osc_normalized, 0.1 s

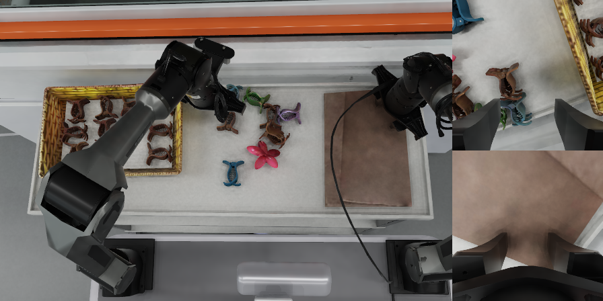R 311 -270 -59, 4 2 -100, 90 44 5, 51. L 321 102 15, 8 -5 -100, 44 90 -1, 58. Camera 3 0 846, 25 8 -96, -2 -100 -9

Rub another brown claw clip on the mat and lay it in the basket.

[0.000, 0.000, 0.000, -0.004, 0.003, 0.000, -0.16, -0.006, -0.022, -0.078, 0.026, 0.037, 0.024, -0.36]
